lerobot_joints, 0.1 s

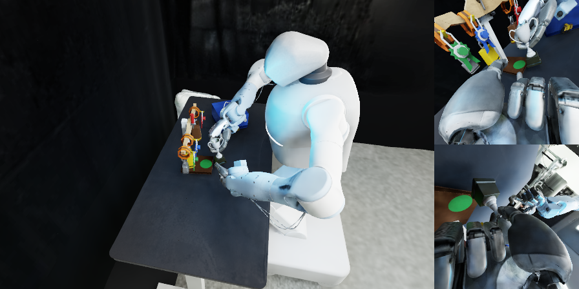R joints 69 -43 -1 105 -77 -8 -22, 388 40 111, -14 69 -71, -98 -2 18, 8, tips -49 -85 193, -45 -98 193, -27 -76 98, -7 -80 92, 11 -87 83. L joints 72 -77 -9 112 43 -12 -26, 371 156 127, 46 -89 -1, -35 -17 -92, 39, tips -50 73 198, -49 121 198, -22 76 100, -3 78 94, 16 85 83. Camera 309 932 973, 7 -74 -67, -100 -10 0
{"right_j1.pos": 68.7, "right_j2.pos": -43.2, "right_j3.pos": -1.4, "right_j4.pos": 105.4, "right_j5.pos": -76.5, "right_j6.pos": -8.4, "right_j7.pos": -21.9, "right_grip.pos": 8, "right_thumb_x.pos": -49.0, "right_thumb_y.pos": -85.0, "right_thumb_z.pos": 192.7, "right_index_x.pos": -45.0, "right_index_y.pos": -98.1, "right_index_z.pos": 192.8, "right_middle_x.pos": -27.4, "right_middle_y.pos": -75.8, "right_middle_z.pos": 98.3, "right_ring_x.pos": -7.0, "right_ring_y.pos": -79.7, "right_ring_z.pos": 92.4, "right_little_x.pos": 10.7, "right_little_y.pos": -87.4, "right_little_z.pos": 83.4, "left_j1.pos": 71.8, "left_j2.pos": -76.7, "left_j3.pos": -9.0, "left_j4.pos": 112.5, "left_j5.pos": 43.1, "left_j6.pos": -11.9, "left_j7.pos": -26.4, "left_grip.pos": 40, "left_thumb_x.pos": -50.3, "left_thumb_y.pos": 72.6, "left_thumb_z.pos": 198.1, "left_index_x.pos": -49.5, "left_index_y.pos": 120.8, "left_index_z.pos": 198.4, "left_middle_x.pos": -22.1, "left_middle_y.pos": 76.0, "left_middle_z.pos": 99.8, "left_ring_x.pos": -2.7, "left_ring_y.pos": 77.8, "left_ring_z.pos": 94.4, "left_little_x.pos": 15.8, "left_little_y.pos": 84.7, "left_little_z.pos": 83.5}

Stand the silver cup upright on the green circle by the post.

{"right_j1.pos": 70.5, "right_j2.pos": -42.0, "right_j3.pos": -3.2, "right_j4.pos": 103.3, "right_j5.pos": -76.9, "right_j6.pos": -8.5, "right_j7.pos": -19.7, "right_grip.pos": 0, "right_thumb_x.pos": -49.1, "right_thumb_y.pos": -84.9, "right_thumb_z.pos": 192.7, "right_index_x.pos": -45.0, "right_index_y.pos": -98.2, "right_index_z.pos": 192.8, "right_middle_x.pos": -27.4, "right_middle_y.pos": -75.8, "right_middle_z.pos": 98.3, "right_ring_x.pos": -7.0, "right_ring_y.pos": -79.7, "right_ring_z.pos": 92.3, "right_little_x.pos": 10.6, "right_little_y.pos": -87.4, "right_little_z.pos": 83.4, "left_j1.pos": 71.8, "left_j2.pos": -76.7, "left_j3.pos": -9.0, "left_j4.pos": 112.5, "left_j5.pos": 43.1, "left_j6.pos": -11.9, "left_j7.pos": -26.4, "left_grip.pos": 42, "left_thumb_x.pos": -50.2, "left_thumb_y.pos": 73.1, "left_thumb_z.pos": 198.1, "left_index_x.pos": -49.3, "left_index_y.pos": 120.4, "left_index_z.pos": 198.3, "left_middle_x.pos": -22.1, "left_middle_y.pos": 76.0, "left_middle_z.pos": 99.8, "left_ring_x.pos": -2.7, "left_ring_y.pos": 77.8, "left_ring_z.pos": 94.4, "left_little_x.pos": 15.7, "left_little_y.pos": 84.8, "left_little_z.pos": 83.4}
